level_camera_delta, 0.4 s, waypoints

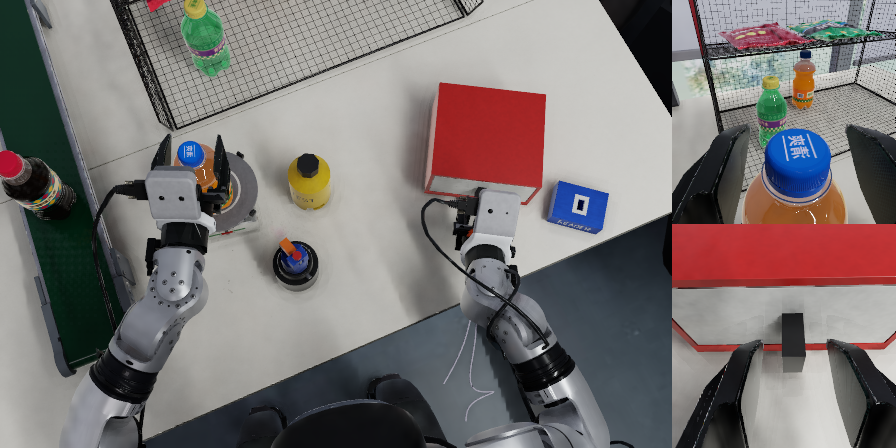R 201 893 295, 12 50 86, 99 0 -13, 36. L -163 721 312, 2 6 100, 100 1 -2, 53. Camera 941, 0 96 29, 100 0 0

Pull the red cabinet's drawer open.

R500509510499499500464 L500500500500500500501
